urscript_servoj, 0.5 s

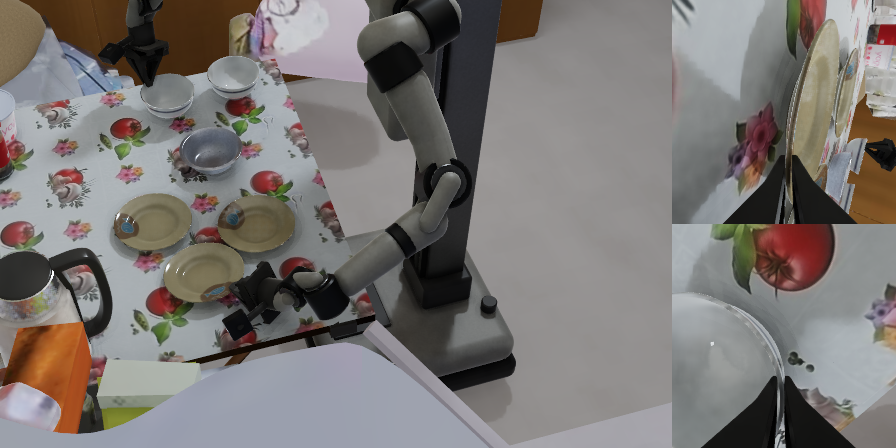R joints -31 52 -31 -92 21 62 -52, 509 -295 66, 6 33 -94, 57 -78 -24, 4. L joints 10 49 11 -87 103 65 -12, 457 302 27, 54 -71 -46, 28 -36 89, 4. Torso joints 585. Base. Camera 635 1497 1511, -20 -64 -74, -95 30 0
servoj([-0.5338, 0.9099, -0.5343, -1.5981, 0.3652, 1.0750, -0.9129]) # right
rq_move(243) # right
servoj([0.1692, 0.8566, 0.1988, -1.5152, 1.7958, 1.1273, -0.2054]) # left
rq_move(244) # left
set_torso([0.585])
set_base([0.000, 0.000, 0.0000])

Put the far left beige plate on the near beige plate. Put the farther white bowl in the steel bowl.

servoj([-0.5439, 0.9378, -0.5262, -1.8391, 0.5123, 1.2668, -0.7744]) # right
rq_move(255) # right
servoj([0.3212, 0.8756, 0.3251, -1.6699, 1.8959, 1.1212, -0.2190]) # left
rq_move(255) # left
set_base([0.000, 0.000, -0.0007])
